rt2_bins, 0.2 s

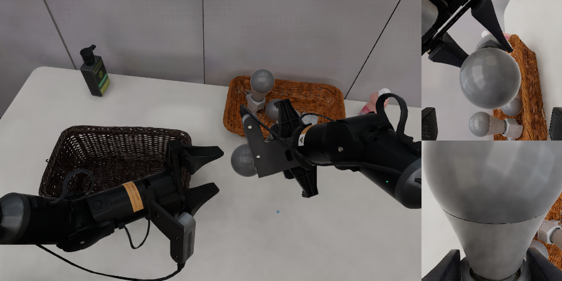R 330 -133 181, 45 30 -84, 74 41 53, 43. L 254 -23 206, 60 -77 -23, -34 2 -94, 76. Camera 0 -57 675, 56 8 -83, 15 -99 0

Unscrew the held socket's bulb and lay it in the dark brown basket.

0 128 128 128 129 128 128 255 135 114 126 129 129 127 60
